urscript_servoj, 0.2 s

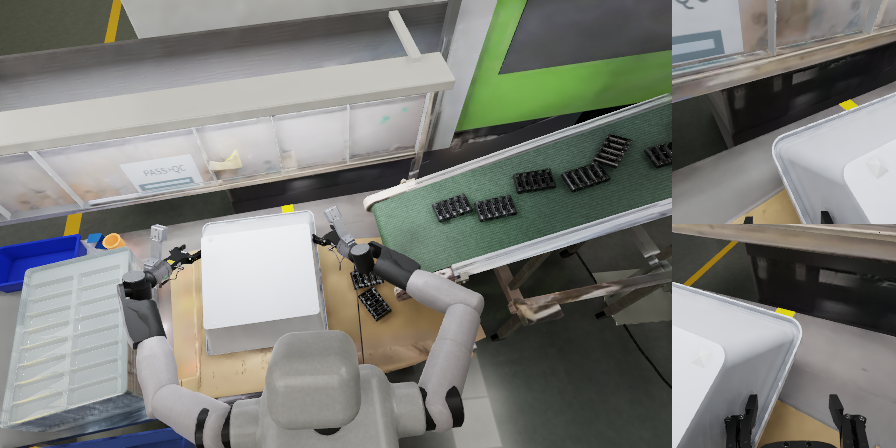R joints 69 33 -90 -79 88 15 -19, 632 -25 147, 72 43 -54, 47 -88 -7, 67. L joints -29 42 2 -61 -15 31 -50, 606 441 148, 75 -34 -57, -39 -92 5, 67. Camera -98 -19 1334, 54 -4 -84, -9 -100 -1
servoj([1.1962, 0.5735, -1.5650, -1.3772, 1.5374, 0.2648, -0.3403]) # right
rq_move(11) # right
servoj([-0.4977, 0.7406, 0.0301, -1.0681, -0.2545, 0.5438, -0.8738]) # left
rq_move(14) # left

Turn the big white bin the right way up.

servoj([1.2158, 0.5721, -1.5579, -1.4017, 1.5212, 0.2551, -0.3172]) # right
rq_move(0) # right
servoj([-0.4881, 0.7319, 0.0082, -1.1127, -0.2761, 0.5359, -0.8790]) # left
rq_move(0) # left
